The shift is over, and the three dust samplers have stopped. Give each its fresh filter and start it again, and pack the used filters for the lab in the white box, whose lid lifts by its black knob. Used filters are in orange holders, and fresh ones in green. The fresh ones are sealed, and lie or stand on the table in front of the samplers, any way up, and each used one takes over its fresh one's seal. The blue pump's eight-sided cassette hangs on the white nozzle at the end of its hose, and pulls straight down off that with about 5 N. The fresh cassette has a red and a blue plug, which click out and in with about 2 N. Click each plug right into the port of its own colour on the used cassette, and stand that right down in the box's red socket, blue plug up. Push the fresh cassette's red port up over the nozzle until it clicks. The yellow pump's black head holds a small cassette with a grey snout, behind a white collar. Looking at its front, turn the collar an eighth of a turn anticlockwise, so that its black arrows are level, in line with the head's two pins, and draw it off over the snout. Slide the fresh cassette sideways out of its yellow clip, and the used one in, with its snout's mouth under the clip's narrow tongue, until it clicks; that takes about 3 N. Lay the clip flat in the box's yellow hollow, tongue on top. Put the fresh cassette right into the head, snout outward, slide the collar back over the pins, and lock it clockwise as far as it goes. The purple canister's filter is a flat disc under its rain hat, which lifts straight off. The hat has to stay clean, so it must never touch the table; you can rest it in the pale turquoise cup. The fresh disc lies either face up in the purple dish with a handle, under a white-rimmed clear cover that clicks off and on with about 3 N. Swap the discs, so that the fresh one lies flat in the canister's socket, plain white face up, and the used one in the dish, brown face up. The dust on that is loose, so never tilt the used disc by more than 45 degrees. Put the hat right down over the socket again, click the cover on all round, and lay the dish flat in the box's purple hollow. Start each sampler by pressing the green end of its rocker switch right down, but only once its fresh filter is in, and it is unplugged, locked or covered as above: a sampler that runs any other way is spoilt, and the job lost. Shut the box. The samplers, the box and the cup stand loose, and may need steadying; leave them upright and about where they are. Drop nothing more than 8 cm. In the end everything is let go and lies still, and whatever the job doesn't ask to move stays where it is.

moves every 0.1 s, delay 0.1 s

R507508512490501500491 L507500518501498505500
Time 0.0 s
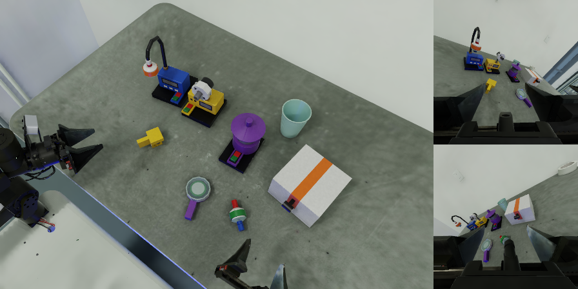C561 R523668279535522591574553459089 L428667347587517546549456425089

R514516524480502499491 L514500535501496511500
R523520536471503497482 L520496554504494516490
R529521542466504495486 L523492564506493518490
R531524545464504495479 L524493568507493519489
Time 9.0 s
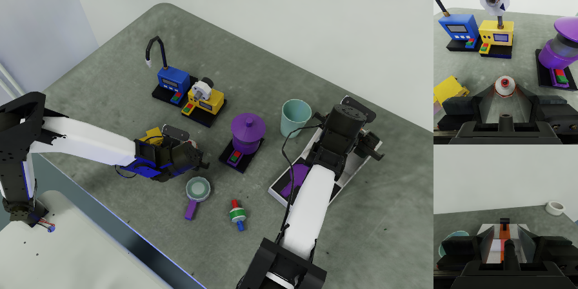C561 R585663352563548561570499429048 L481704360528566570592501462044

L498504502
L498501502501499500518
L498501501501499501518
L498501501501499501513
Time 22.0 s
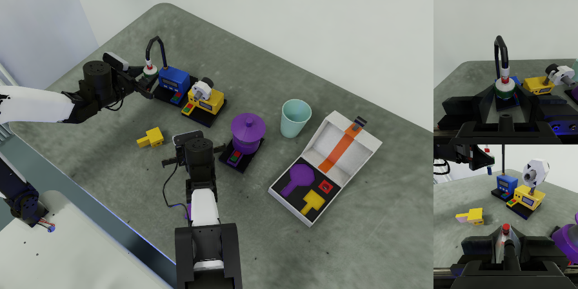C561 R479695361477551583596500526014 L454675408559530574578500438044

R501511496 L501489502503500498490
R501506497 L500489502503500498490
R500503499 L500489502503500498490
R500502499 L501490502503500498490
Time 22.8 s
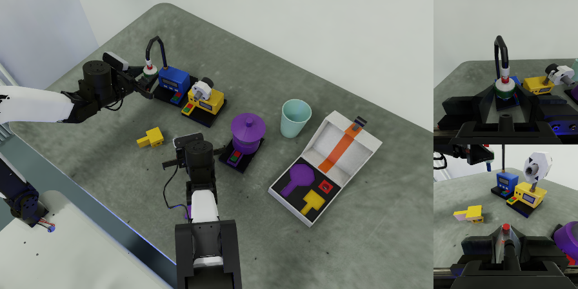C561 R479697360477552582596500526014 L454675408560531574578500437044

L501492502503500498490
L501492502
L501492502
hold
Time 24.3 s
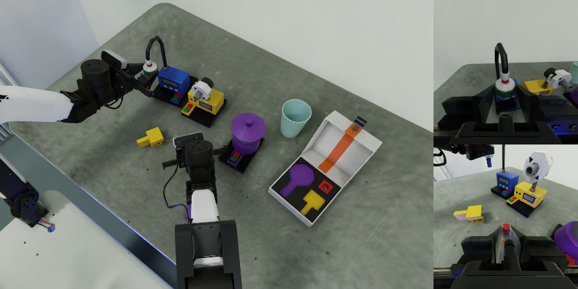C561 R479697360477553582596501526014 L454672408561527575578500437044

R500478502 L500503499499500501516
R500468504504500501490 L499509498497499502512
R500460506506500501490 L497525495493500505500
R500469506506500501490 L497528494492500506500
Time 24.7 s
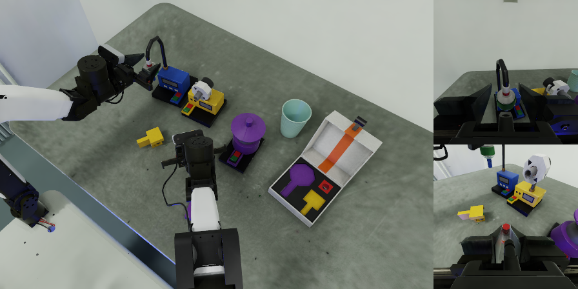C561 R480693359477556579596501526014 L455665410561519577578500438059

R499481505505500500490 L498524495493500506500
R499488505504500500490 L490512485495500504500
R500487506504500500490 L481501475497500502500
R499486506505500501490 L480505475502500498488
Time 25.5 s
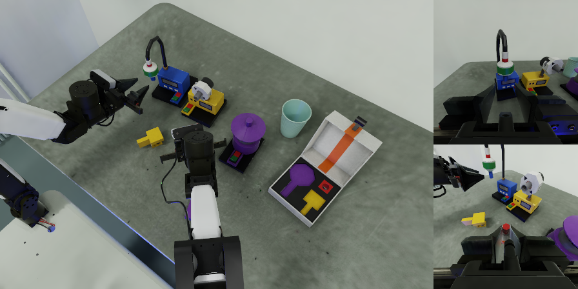C561 R480688360477553581596501526014 L448679400561521576578500438039

R500498501 L501498503504500497500
L499495501
hold
hold
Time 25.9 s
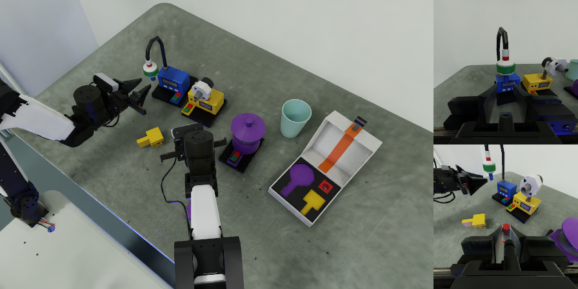C561 R480687360477553582596501526014 L449680402561515577578500438034

hold
L506502506
L513504512499501498500
L515503515
L514502513
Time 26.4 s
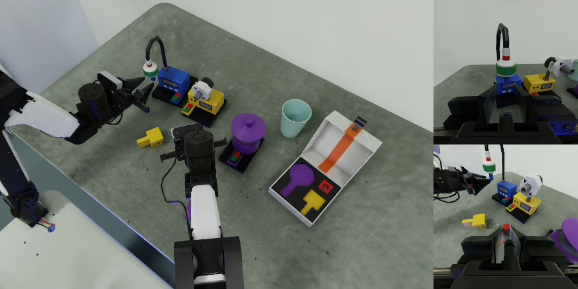C561 R480687360477553582596501526014 L451681405561515577578500438034

L509500507
L504501502
L502501500500500500472
L502501499500501500472
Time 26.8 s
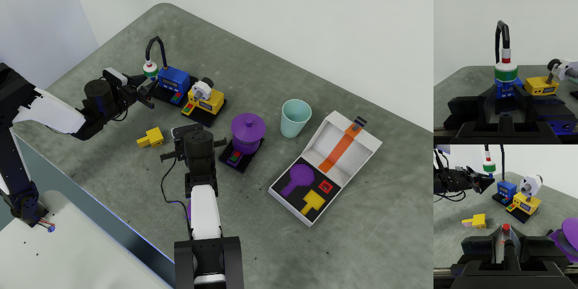C561 R480687360477553582596501526014 L454681408562514577578500438028

L502500500500500500485
L502500499500500500493
L501500500500500500493
L501500500500500500493
L500504500
L500507500
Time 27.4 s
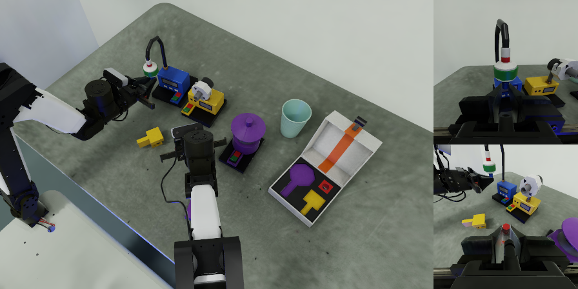C561 R480687360477553582596501526014 L454682408562514577578500438014

L500510500
L500514499
L499521499
L499524498
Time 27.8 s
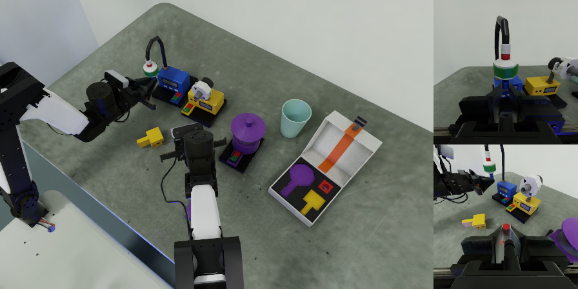C561 R480687360477553582596501526014 L454684408562513577578500438014

L499513498
L499502499
hold
hold
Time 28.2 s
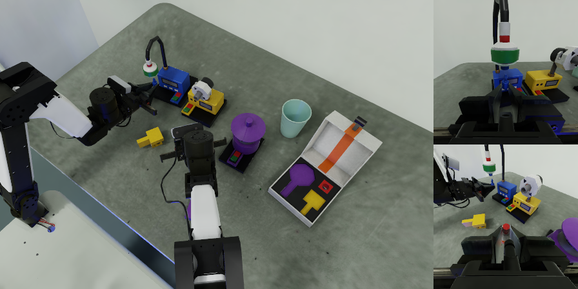C561 R480687360477553582596501526014 L454689408562514577578500437014

hold
R501484489500498500490 L508500483500505500490
R502468478500496500490 L516500466500510500490
R501454466499493500490 L526497449500517500490
R502452458497491499490 L529495440501521500490
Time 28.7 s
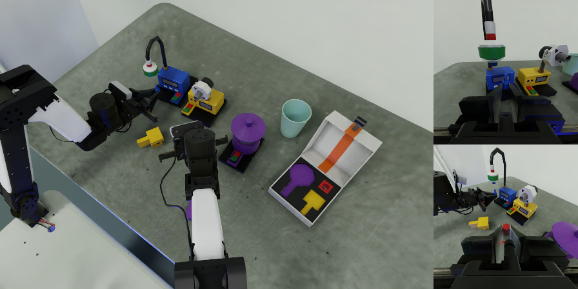C561 R480674354474550583595500530014 L459689397570515570571499429014

R502461460496491499490 L529495436501524500490
R501469466496492499490 L528495435501525500490
R499488480496495500490 L528495434501527500490
R498499491497498500490 L527496434501527500490
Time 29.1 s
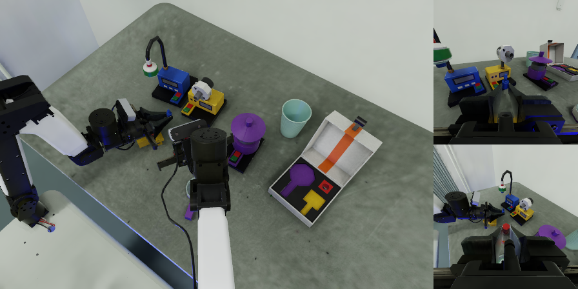C561 R481659343468551580593499537014 L469688375587515547548499412014

R499506497 L526496433501528501490
R499505498 L525497434501528501490
R499504499 L521499443501524501490
R500504499 L517499453501520501490
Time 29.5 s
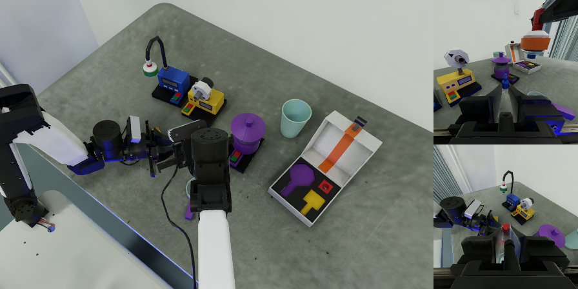C561 R481659342468552579592500538014 L479686350598514514514500401014

R500504499 L509499475500511501490
R499503499 L503500491500504501490
R499502500
hold
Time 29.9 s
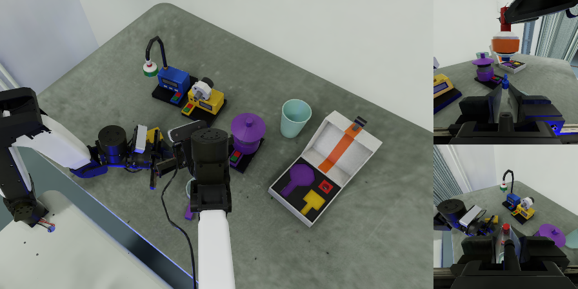C561 R481659342468553578592500538014 L482686341599515501501500400014

hold
hold
hold
hold
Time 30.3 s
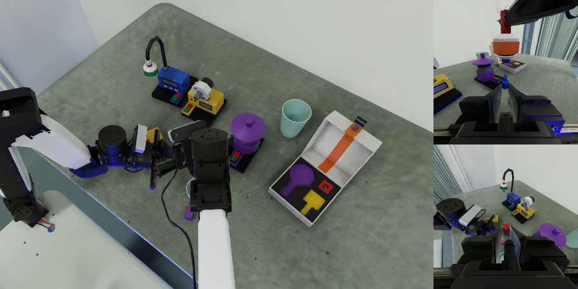C561 R481660342468553578592500538014 L482686341599515501501500400014

L502495500500500499490
L504490499499501498490
L505487499
L506487498499500498490
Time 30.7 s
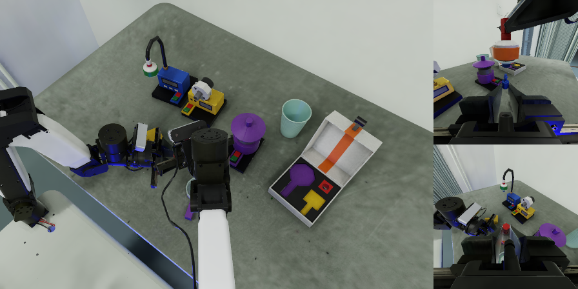C561 R481660342468553578592500538014 L483682341599513501501501400014

L503493499
L501499500
hold
hold
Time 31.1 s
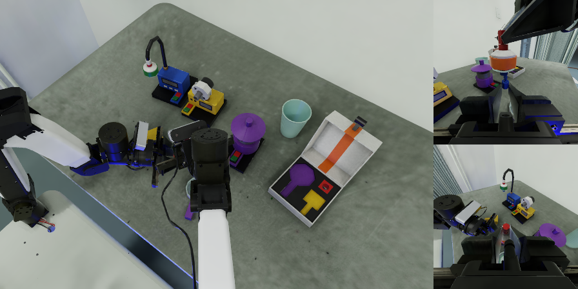C561 R481660342468553578592500538014 L484680340599512500500500400014

L498501502499500503490
L496501504500500505490
L497501503500500504490
L498502501
hold
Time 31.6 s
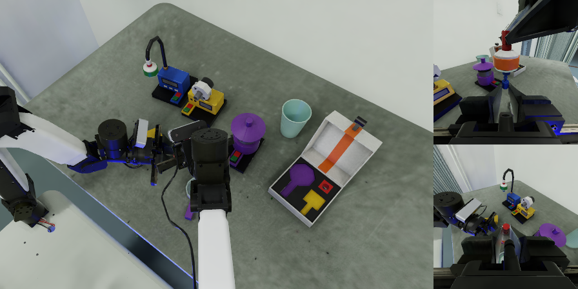C561 R481660342468553578592500538014 L483681341599517500500499400014

hold
hold
hold
L500499499
L500498498
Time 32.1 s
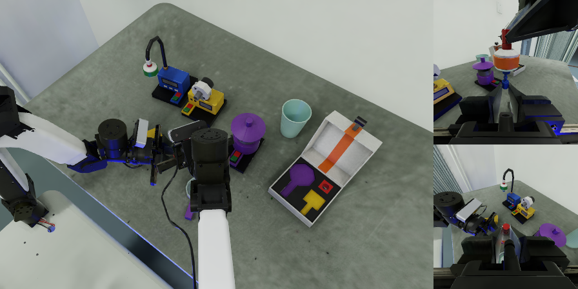C561 R481660342468553578592500538014 L483681341599517500500499400014

L500496498499500501490
L500495499
L500493500
L500492500
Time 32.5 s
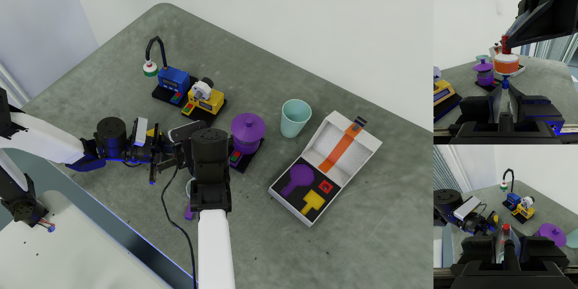C561 R481660342468553578592500538014 L483679341599517500500499400014

L500490500
L501488500
R501502499 L502489501
R501504498 L502491500
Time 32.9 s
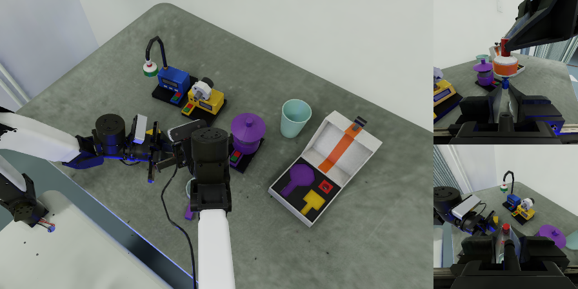C561 R481659342467552579592500539014 L483677341598519500500498400014

R501503499 L501495500
L501498500
L501497500
L501497500
L501498500
L501498500
L500498501
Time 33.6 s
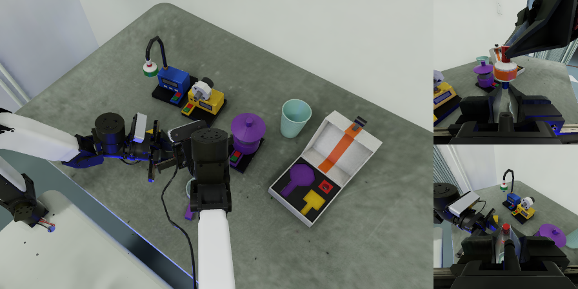C561 R481660342467553578592500538014 L483675341598518500500499400014

L500498501
L500498500
L500498500
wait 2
L500499500
L500500500
R499501499500499500521
R499501499500499500521
R500501499500500500515
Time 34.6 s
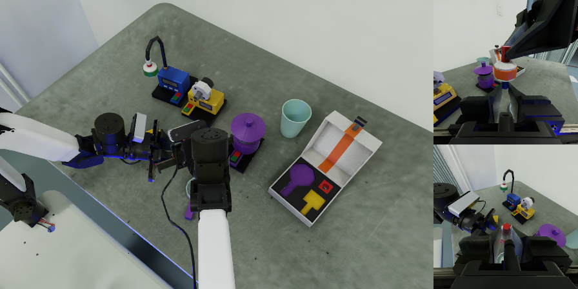C561 R481660342467553578592500539025 L483674341599517500500499400014

L499505499
L499505499
R500497501 L499504499
R500498501 L499504500
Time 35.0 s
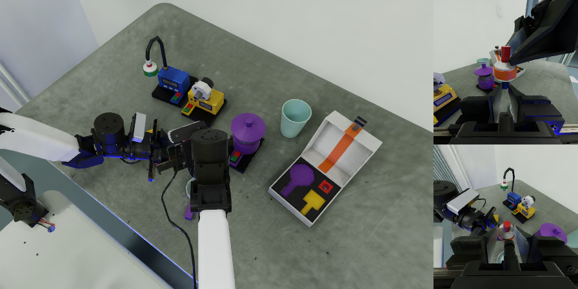C561 R481660341467554578592500539033 L483675341599517500500499400014

R504491493501500500509 L500502500
R507485485500500500509 L500501499
R508482481500500500513
R507485480499499500510
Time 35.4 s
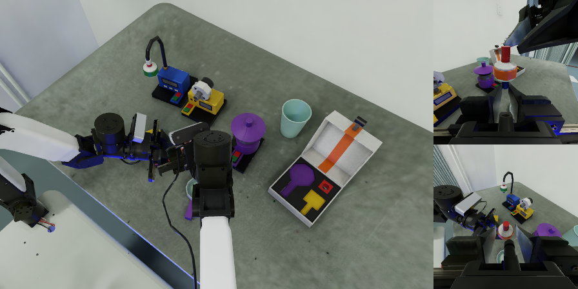C561 R482656338468552579592500538043 L483675341598517500500499400014

R505495484507493494507 L498499498486500502490
R503505488514488488500 L497497496473500504490
R502509491524481481500 L496494493458500505490
R503506492531477476500 L496492493449499505490
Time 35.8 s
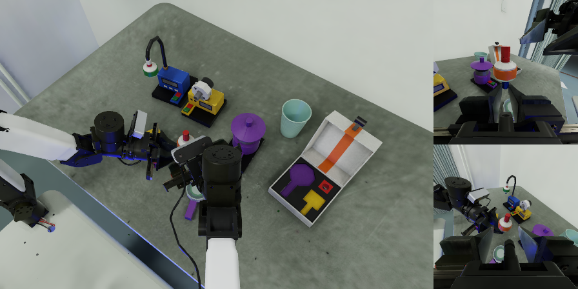C561 R485656332464547581588487546051 L482675339598521496501477403014

R502504494535475474505 L495492492445499506490
R500503496536474473500 L495491491444500506490
R499504500536473473505 L495490491444500506490
R498507502536473473500 L495489491444499506490
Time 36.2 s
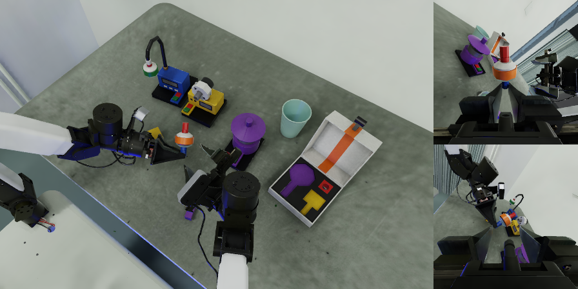C561 R486660330450526582559441555055 L480673337596522484508421439014

R498508506536474473500 L496489493452499505490
R498509509536474473500 L497489494460499503490
R498509514535474473500 L498493497477500501490
R497509516534475474500 L500495499491500500490
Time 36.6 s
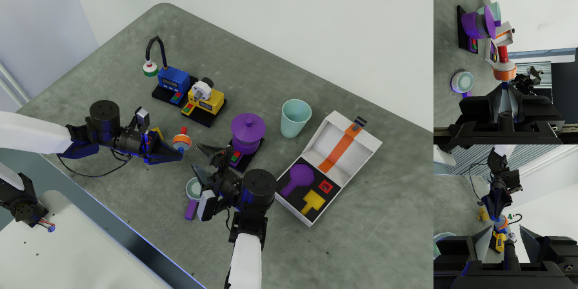C561 R486664334430512570517407533057 L479670334595516475515401492014

R497510514528479478505 L500497500
R498511511522482482505 L500497500
R499509505512489490500 L501497500
R499507499503496497500 L501497501
